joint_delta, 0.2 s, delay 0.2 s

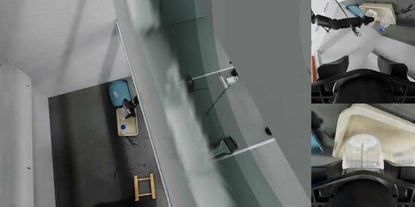R joints 11 125 -104 1 23 0, 600 -182 64, 77 14 -62, -18 98 0, 80. L joints 8 98 -83 -82 67 66, 428 148 248, 48 -86 -20, 72 51 -47, 66. Camera 522 328 1325, -13 -37 -92, -94 33 0

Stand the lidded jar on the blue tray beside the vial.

R479477326478689525460 L500500500500500500499
